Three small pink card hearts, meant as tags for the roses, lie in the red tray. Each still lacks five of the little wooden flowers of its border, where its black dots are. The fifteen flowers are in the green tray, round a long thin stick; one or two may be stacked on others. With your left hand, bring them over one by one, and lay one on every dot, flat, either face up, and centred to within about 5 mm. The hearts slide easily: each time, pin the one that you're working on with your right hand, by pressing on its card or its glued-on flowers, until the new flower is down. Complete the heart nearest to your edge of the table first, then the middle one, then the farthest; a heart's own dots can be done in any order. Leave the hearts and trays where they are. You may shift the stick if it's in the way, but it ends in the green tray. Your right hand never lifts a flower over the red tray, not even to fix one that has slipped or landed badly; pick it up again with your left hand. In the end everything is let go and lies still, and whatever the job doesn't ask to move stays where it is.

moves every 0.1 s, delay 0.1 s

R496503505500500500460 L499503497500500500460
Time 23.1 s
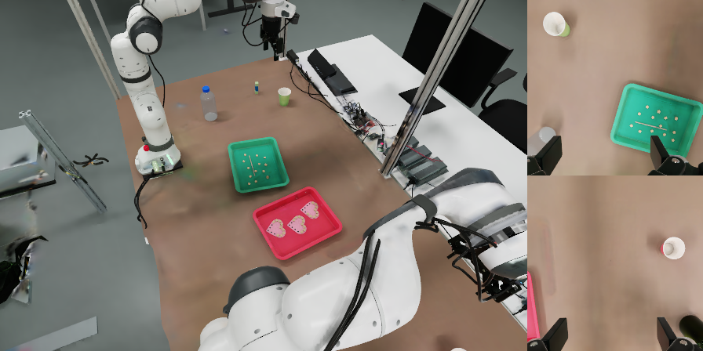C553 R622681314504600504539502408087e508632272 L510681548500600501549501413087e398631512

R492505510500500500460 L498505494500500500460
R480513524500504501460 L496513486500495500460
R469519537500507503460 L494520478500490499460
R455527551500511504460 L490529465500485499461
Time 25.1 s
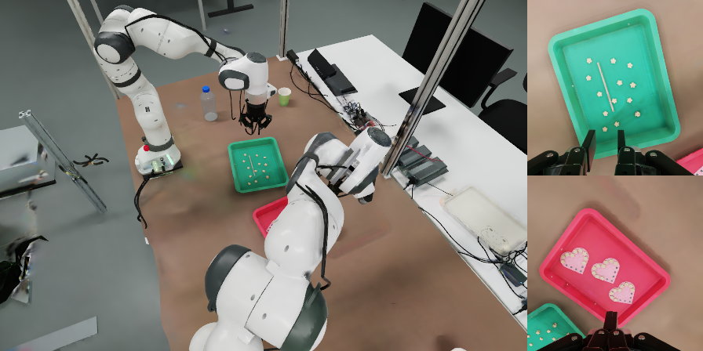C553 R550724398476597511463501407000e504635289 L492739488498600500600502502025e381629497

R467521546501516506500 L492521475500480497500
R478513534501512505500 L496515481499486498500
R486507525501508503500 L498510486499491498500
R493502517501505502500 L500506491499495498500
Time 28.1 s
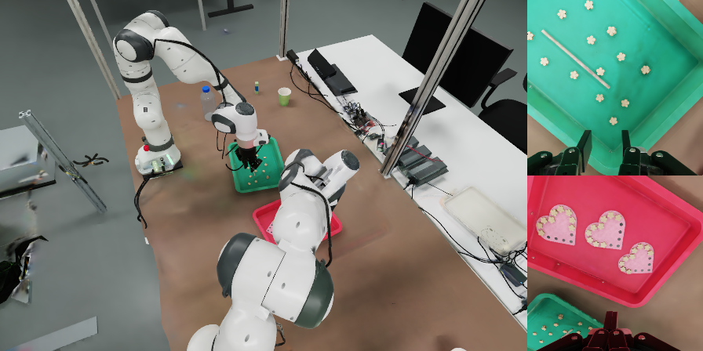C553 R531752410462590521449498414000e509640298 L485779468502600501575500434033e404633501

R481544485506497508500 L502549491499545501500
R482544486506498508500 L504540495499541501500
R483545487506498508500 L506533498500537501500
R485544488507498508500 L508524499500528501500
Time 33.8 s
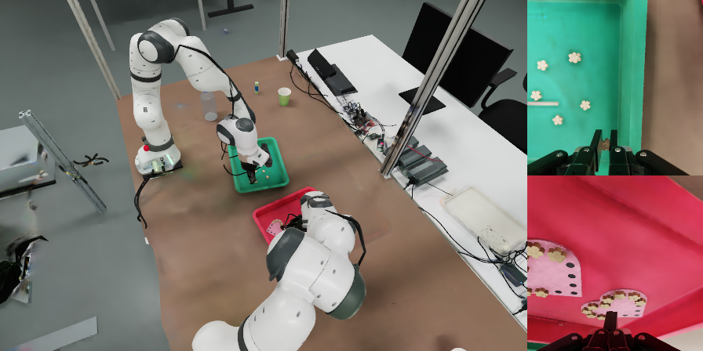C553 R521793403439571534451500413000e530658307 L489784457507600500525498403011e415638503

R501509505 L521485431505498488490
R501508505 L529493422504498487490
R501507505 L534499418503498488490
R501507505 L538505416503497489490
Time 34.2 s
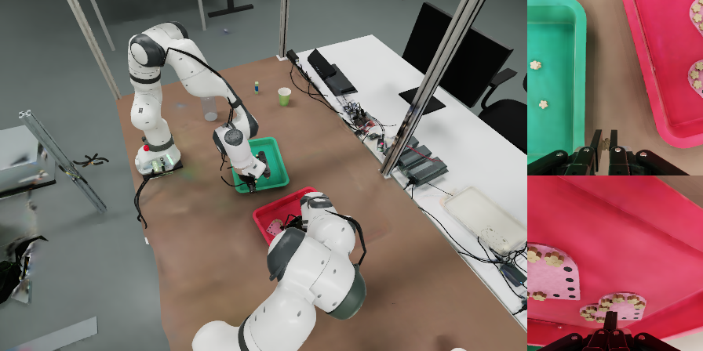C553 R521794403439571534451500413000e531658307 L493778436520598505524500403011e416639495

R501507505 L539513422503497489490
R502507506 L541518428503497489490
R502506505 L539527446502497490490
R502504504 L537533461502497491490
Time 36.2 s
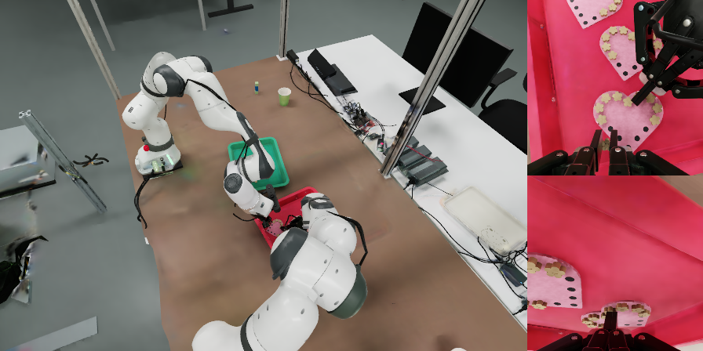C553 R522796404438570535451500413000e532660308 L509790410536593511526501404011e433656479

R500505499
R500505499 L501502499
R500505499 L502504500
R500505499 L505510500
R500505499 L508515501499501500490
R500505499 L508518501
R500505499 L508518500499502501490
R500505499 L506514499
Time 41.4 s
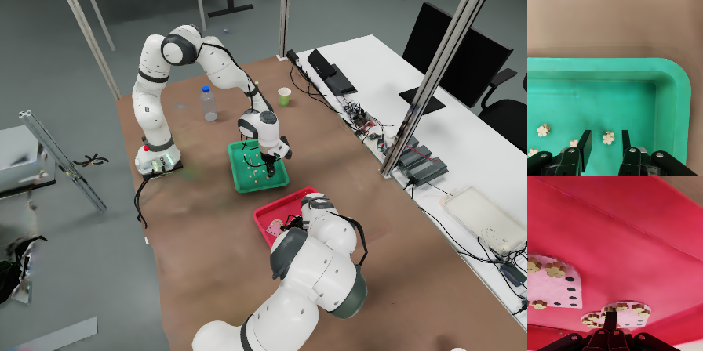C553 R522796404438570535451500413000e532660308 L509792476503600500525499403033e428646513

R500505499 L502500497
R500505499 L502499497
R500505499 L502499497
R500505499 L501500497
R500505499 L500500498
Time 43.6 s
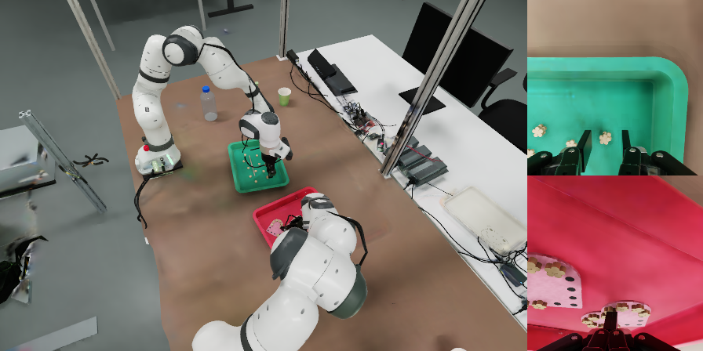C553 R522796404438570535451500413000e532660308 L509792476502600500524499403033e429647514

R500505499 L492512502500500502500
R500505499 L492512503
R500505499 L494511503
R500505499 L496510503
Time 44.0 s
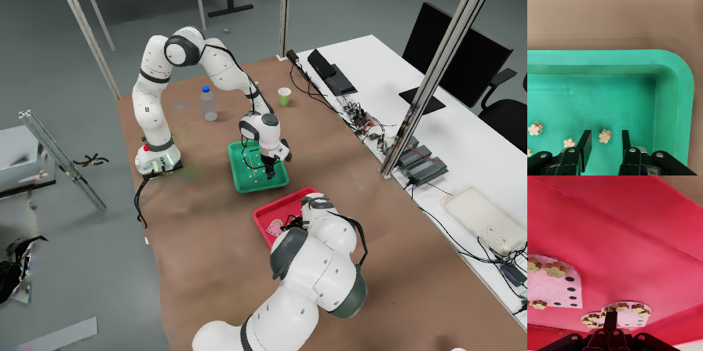C553 R522796404438570535451500413000e532660308 L508795475500600499524499403033e430648514

R500505499 L497508503
R500505499 L498507502
R500505499 L499506502
R500505499 L500505502
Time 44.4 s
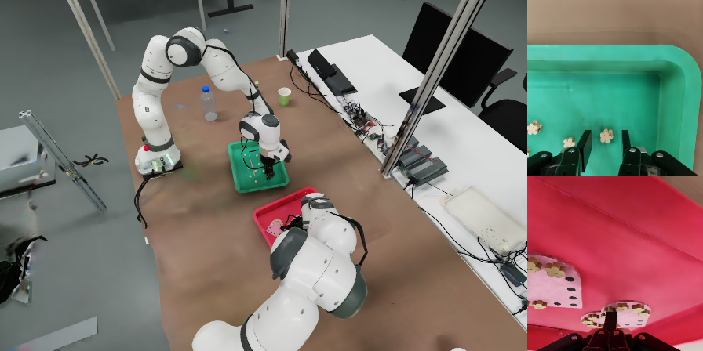C553 R522796404438570535451500413000e532660308 L507796476499600499525499403033e431649514

R500505499 L500504502
R500505499 L500504502
R500505499 L500504501
R500505499 L500503501
R500505499 L500502499
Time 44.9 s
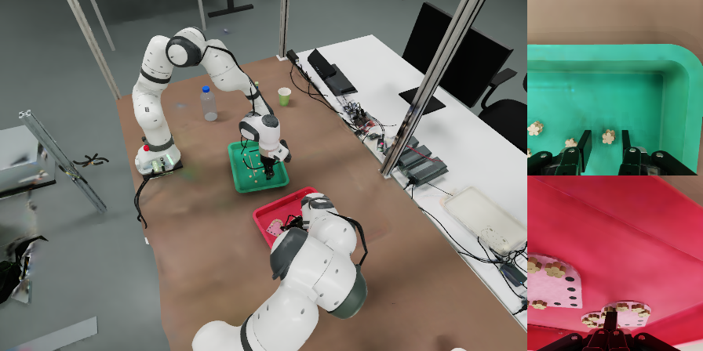C553 R522796404438570535451500413000e532660308 L507797476499600499524500403033e431649514

R500505499 L500501499
R500505499
R500505499
R500505499
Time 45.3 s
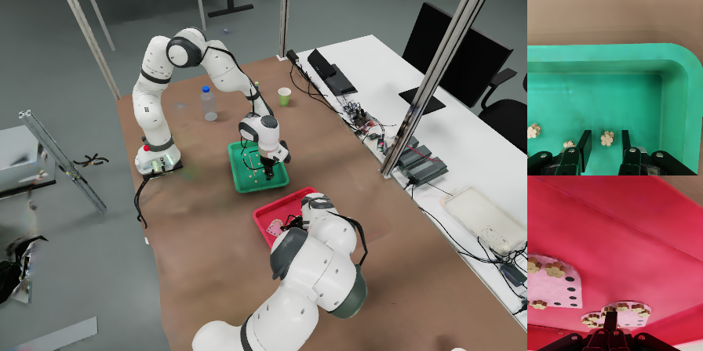C553 R522796404438570535451500413000e532660308 L507797476500600499523499403033e431649514

R500505499
R500505499
R500505499 L500499500501500500467
R500505499 L500499500501500500467
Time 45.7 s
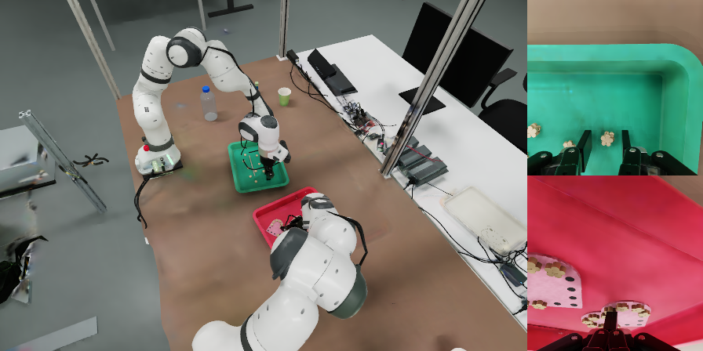C553 R522796404438570535451500413000e532660308 L507797476500600499524499403030e431649514

R500505499 L500499500501500500470
R500505499 L500499501500500501480
R500505499 L500499501500500501489
R500505499 L500499502500500501489
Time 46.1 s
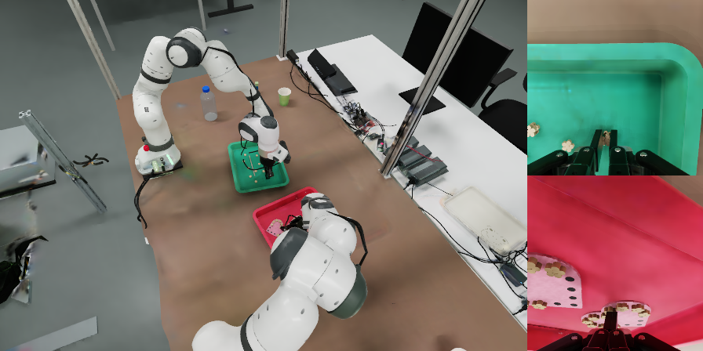C553 R522796404438570535451500413000e532660308 L507798476500600500524500403011e431649514

R500505499 L500499502500500501489
R500505499
R500505499
R500505499
R500505499
R500505499 L500492500
R500505499 L500485498500500500490
R500505499 L500470489501500497490
R500505499 L499457481502499495490
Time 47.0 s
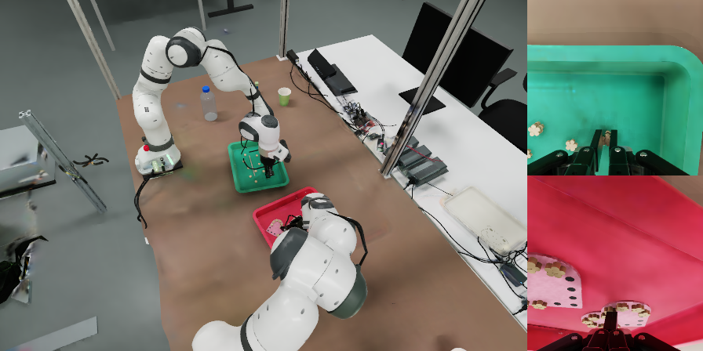C553 R522796404438570535451500413000e532660308 L508795476500600500525500403011e430648513

R500505499 L496457461503498493490
R500505499 L492462445504496491490
R500505499 L487476427504495490490
R500505499 L486488415505495489490
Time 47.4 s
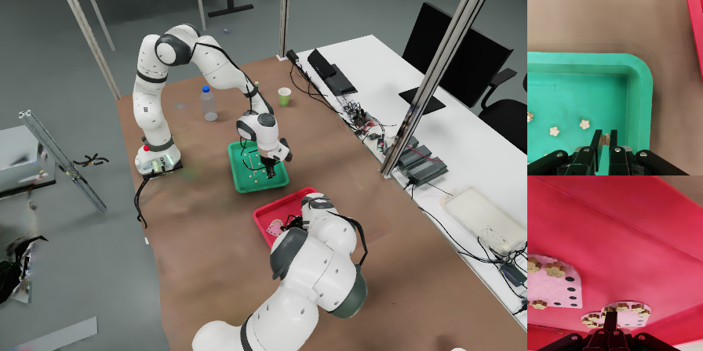C553 R522796404438570535451500413000e532660308 L509784462508600502527500404011e425644506

R500505499 L488497411505495488490
R500505499 L493501410505494487490
R500505499 L499502410504494487490
R500505499 L503505409503493487490
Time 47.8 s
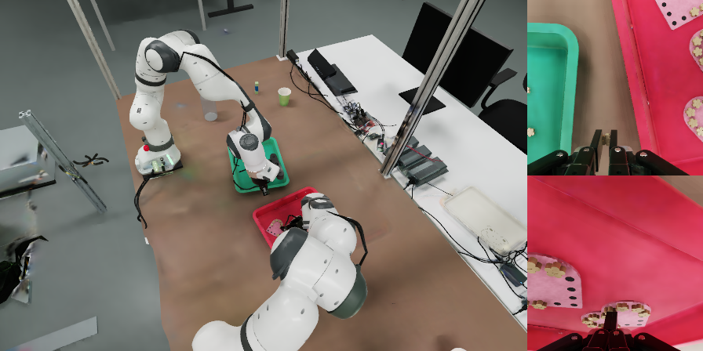C553 R522796404438570535451500413000e532660308 L503781435520598508531502405011e424644494

R500505499 L508513416503494488490
R500505499 L512522424503494489490
R500505499 L518535444502494491490
R500505499 L522545460502495492490
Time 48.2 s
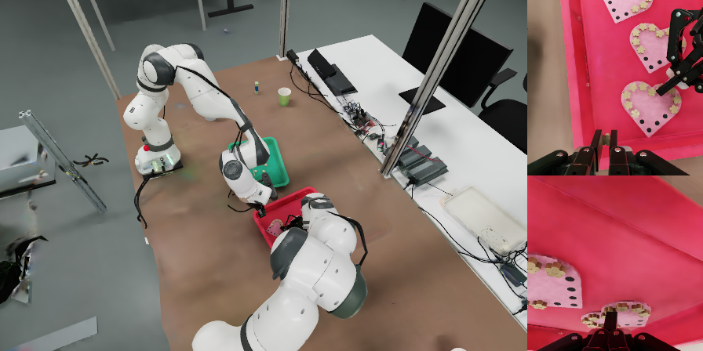C553 R522796404438570535451500413000e532660308 L503782412530594513536501407011e427650482

R500505499 L523546477501496495490
R500505499 L521542487500497497490
R500505499 L517532492
R500505499 L514522493
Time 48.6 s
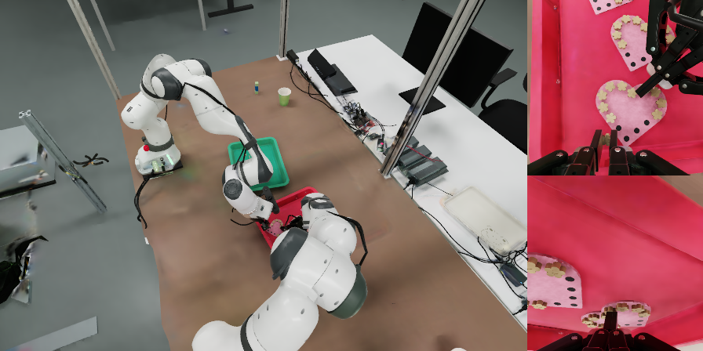C553 R522796404438570535451500413000e532660308 L507793409532593516539502408011e432657476

R500505499 L509514492
R500505499 L506509490
R500505499 L504507490
R500505499 L503507490
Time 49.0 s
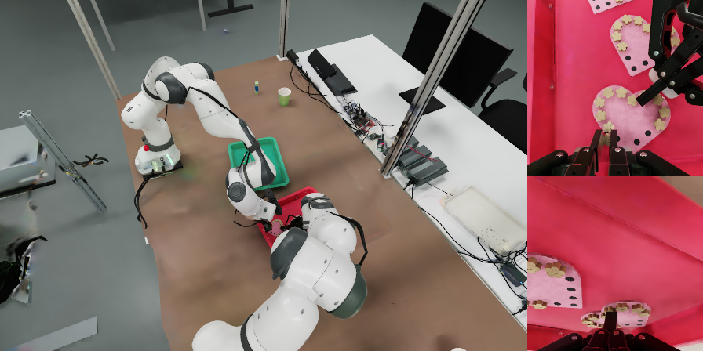C553 R522796404438570535451500413000e532660308 L509795409532593516540502408011e434660475

R500505499 L502507491
R500505499 L502508492
R500505499 L501508493
R500505499 L501506494
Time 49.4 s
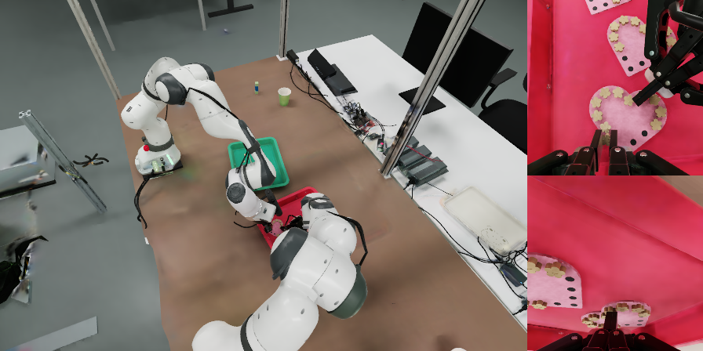C553 R522796404438570535451500413000e532660308 L509795407533593516540501408011e435661474

R500505499 L502504496
R500505499 L502501498
R500505499
R500505499
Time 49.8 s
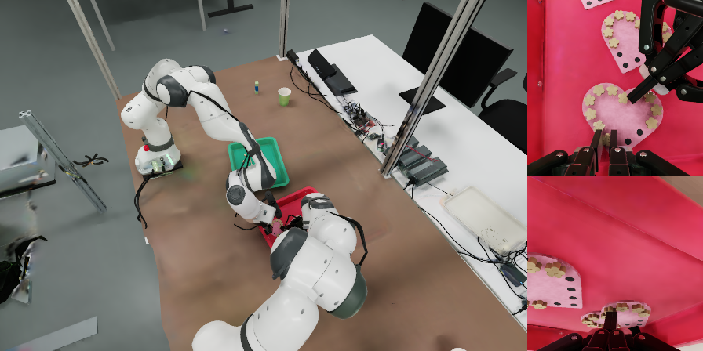C553 R522796404438570535451500413000e532660308 L510797406534593515540500408011e435662473

R500505499
R500505499 L499499501
R500505499 L499499501
R500505499 L499499501
R500505499 L499499501
R500505499 L499499501
R500505499 L499499501
R500505499 L499499501
R500505499 L499499501
R500505499 L499499501
R500505499 L499499501
R500505499 L499499501
R500505499 L499499501
R500505499 L499499501500501500514
R500505499 L499499501500501500505
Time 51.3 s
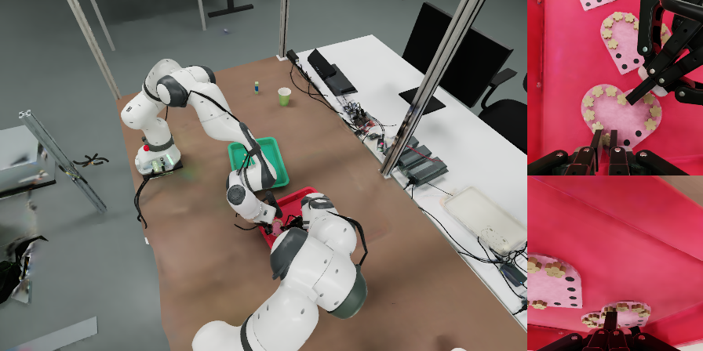C553 R522796404438570535451500413000e532660308 L510797406534593515540500408011e435662473

R500505499 L499499501500501500505
R500505499 L498499501
R500505499 L498499501
R500505499 L498499501
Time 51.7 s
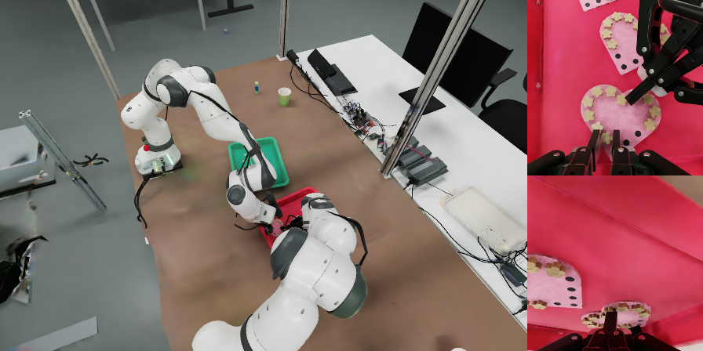C553 R522796404438570535451500413000e532660308 L510797406534593515539500408016e435662473

R500505499 L498499502
R500505499 L499499502
R500505499
R500505499
R500505499
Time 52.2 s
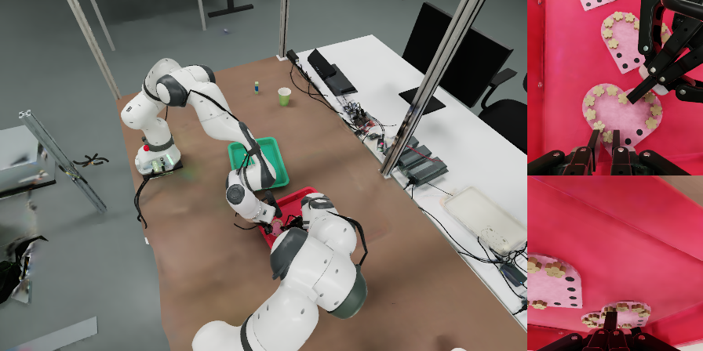C553 R522796404438570535451500413000e532660308 L510796407534593515539500408016e435661474

R500505499 L498494499
R500505499 L495488498
R500505499 L490474504499501503500
R500505499 L486462510499502505500
R500505499 L487462531498502508517
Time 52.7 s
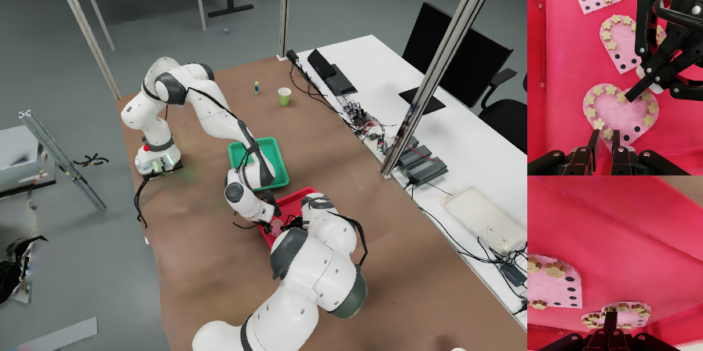C553 R522796404438570535451500413000e532660308 L508792406533593513537499407016e433658477

R500505499 L490466551498502509517
R500505499 L494479573498503510514
R500505499 L497490586497504511505
R500505499 L498497592496504512500
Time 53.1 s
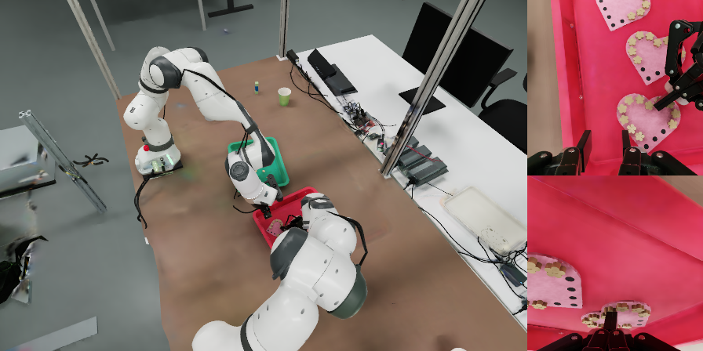C553 R522796404438570535451500413000e532660308 L508783423526596510534501406033e429649488

R500505499 L498499593495504512500
R500505499 L498499590495504512500
R500505499 L498497586495504511500
R500505499 L499501577495505510500
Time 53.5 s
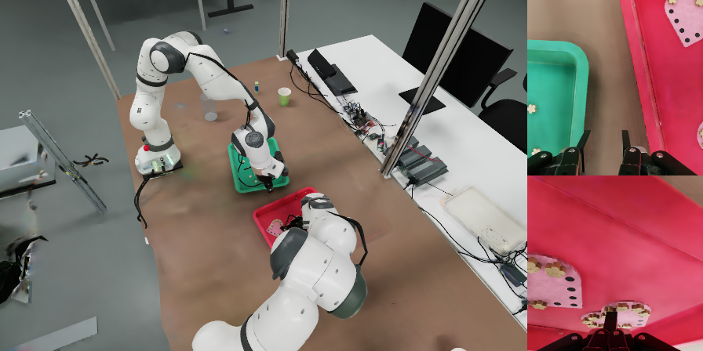C553 R522796404438570535451500413000e532660308 L510784454514599506530501405033e426644501

R500505499 L500506568495505510500
R500505499 L499517548495504509500
R500505499 L499526530495504508500
R500505499 L499527509496503506500
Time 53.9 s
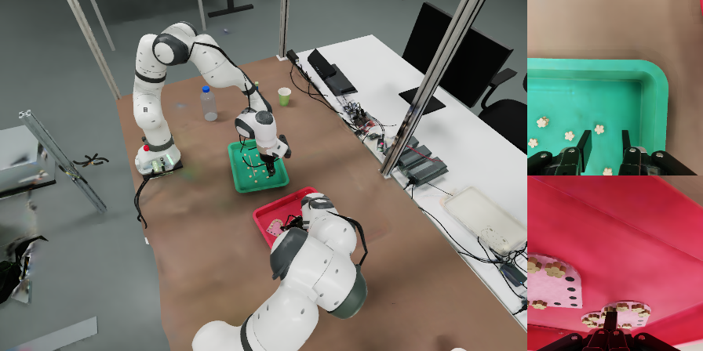C553 R522796404438570535451500413000e532660308 L509787476507600503525502403033e424643510

R500505499 L501527495496502505500
R500505499 L503520489496501504500
R500505499 L507513490497500502500
R500505499 L510508492
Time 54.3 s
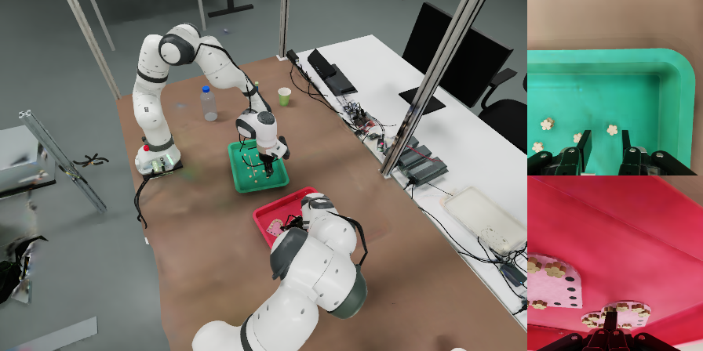C553 R522796404438570535451500413000e532660308 L507792477503600501523501403033e427645512

R500505499 L511505493
R500505499 L511504493
R500505499 L511504494
R500505499 L509505494
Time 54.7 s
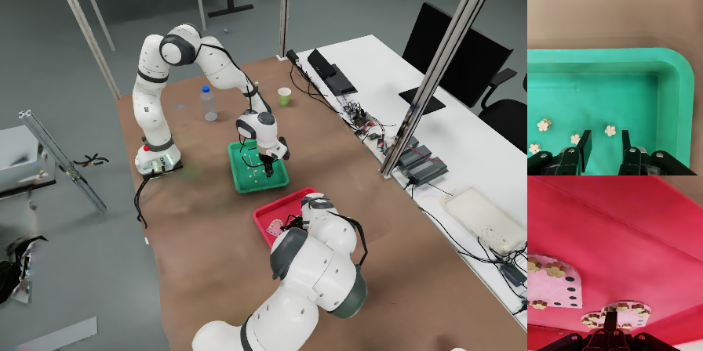C553 R522796404438570535451500413000e532660308 L508792476503600501523500403033e428646512

R500505499 L506505495
R500505499 L502504496
R500505499 L500502498
R500505499
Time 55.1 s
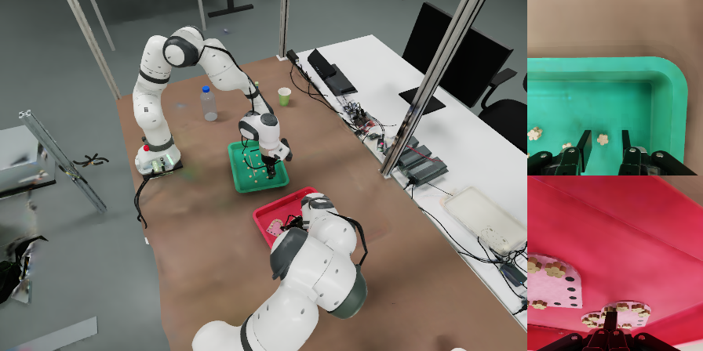C553 R522796404438570535451500413000e532660308 L510794475503600499524498403033e430648512

R500505499 L499498501
R500505499 L498497502
R500505499 L498497502
R500505499 L498497502
R500505499 L498497502
